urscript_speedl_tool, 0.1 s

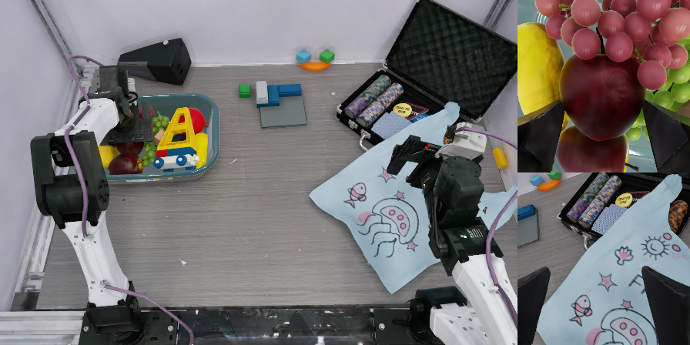R 308 753 475, 10 23 97, 96 23 -15, 85. L -353 920 629, -17 89 43, 98 11 16, 74. Camera 970, -2 87 50, 100 2 0

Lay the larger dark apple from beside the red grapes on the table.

speedl(in_tool([0.000, 0.000, 0.000, 0.00, 0.00, 0.00]), a=5) # right
rq_move(1) # right
speedl(in_tool([-0.002, -0.004, -0.002, 0.00, 0.00, 0.00]), a=5) # left
rq_move(158) # left
